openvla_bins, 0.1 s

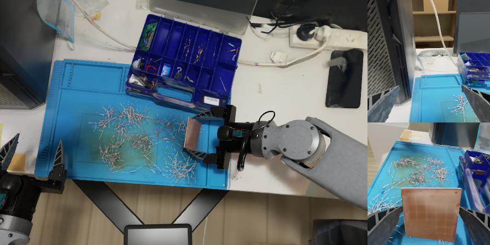R 22 27 829, -85 -7 51, 16 -98 13, 71. L -286 40 710, 10 -86 50, 99 13 3, 83. Camera 858, 6 -26 -96

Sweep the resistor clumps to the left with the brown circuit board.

118 126 128 128 128 126 94 128 128 128 128 128 128 255
